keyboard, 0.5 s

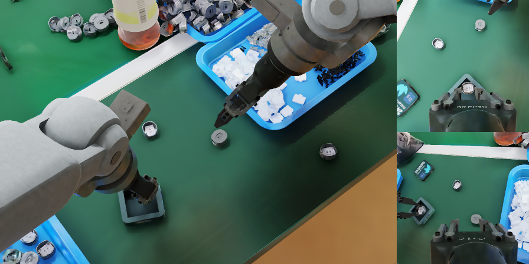R 44 867 569, -46 89 1, 56 29 78, 41. L -86 911 456, 17 95 26, 83 0 -55, 28. Camera 954, 0 85 53, 100 0 0

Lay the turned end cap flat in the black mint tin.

R> d2 f22 w6 i6 q1 l7 x1 L> d1 f1 s1 x7
